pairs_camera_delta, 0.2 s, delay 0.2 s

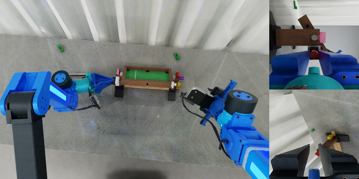R 261 12 606, 3 -46 89, -40 81 44, 19. L -94 -35 708, 98 -16 7, 0 -38 -92, 18. Camera 750, 0 -38 -92

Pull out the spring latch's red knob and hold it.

R: position x=+0 y=+0 z=+0 rotation rx=-0.1 ry=+0.0 rz=+0.0 grip=+1 | L: position x=+1 y=-1 z=-1 rotation rx=+0.0 ry=-0.2 rz=-0.4 grip=+15
